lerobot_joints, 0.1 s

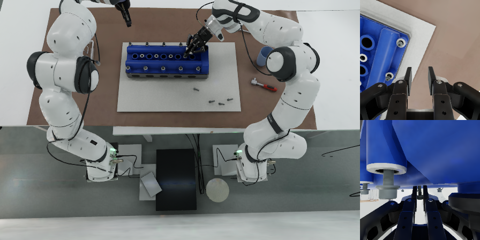R joints -19 38 40 -94 33 104 60, 512 -56 113, -51 69 -50, -81 -59 1, 12. L joints -26 18 9 -87 -2 105 -126, 637 255 206, 0 1 -100, 93 38 0, 27. Camera -181 -22 1149, 29 0 -96, 0 -100 0
{"right_j1.pos": -18.9, "right_j2.pos": 38.5, "right_j3.pos": 40.1, "right_j4.pos": -94.2, "right_j5.pos": 33.0, "right_j6.pos": 103.7, "right_j7.pos": 59.6, "right_grip.pos": 14, "left_j1.pos": -26.0, "left_j2.pos": 17.6, "left_j3.pos": 8.7, "left_j4.pos": -87.1, "left_j5.pos": -2.0, "left_j6.pos": 105.4, "left_j7.pos": -126.0, "left_grip.pos": 30}

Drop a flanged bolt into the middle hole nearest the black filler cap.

{"right_j1.pos": -18.9, "right_j2.pos": 38.4, "right_j3.pos": 40.1, "right_j4.pos": -94.2, "right_j5.pos": 33.0, "right_j6.pos": 103.6, "right_j7.pos": 59.7, "right_grip.pos": 31, "left_j1.pos": -26.0, "left_j2.pos": 17.6, "left_j3.pos": 8.7, "left_j4.pos": -87.1, "left_j5.pos": -2.0, "left_j6.pos": 105.4, "left_j7.pos": -126.0, "left_grip.pos": 31}
